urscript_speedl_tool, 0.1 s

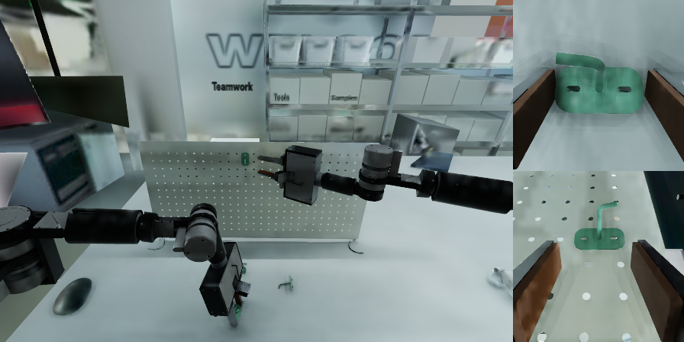R 19 287 647, -84 2 55, -2 -100 1, 38. L -49 591 412, 21 98 -4, -18 0 -98, 48. Base. Camera 606, 0 43 90, 100 -1 0

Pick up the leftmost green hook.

speedl(in_tool([0.000, 0.000, 0.000, 0.00, 0.00, 0.00]), a=5) # right
rq_move(123) # right
speedl(in_tool([0.000, 0.000, 0.000, 0.00, 0.00, 0.00]), a=5) # left
rq_move(111) # left
set_base([0.000, 0.000, 0.00])
